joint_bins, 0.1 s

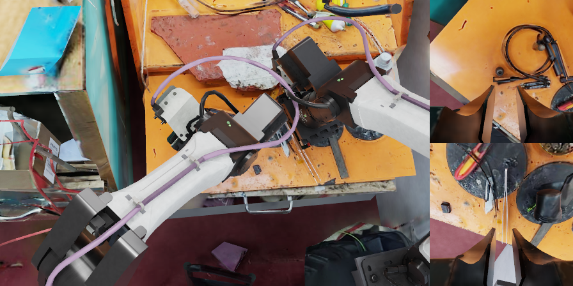R joints 26 96 60 -41 -2 12, 264 -161 53, 18 14 -97, 27 -96 -9, 20. L joints -56 116 86 -55 -35 -93, 281 20 61, 50 27 -82, 60 -79 10, 27. Camera 13 58 969, 29 -6 -96, -21 -98 0

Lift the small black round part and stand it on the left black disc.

128 128 128 128 128 128 58 128 128 127 129 128 128 76
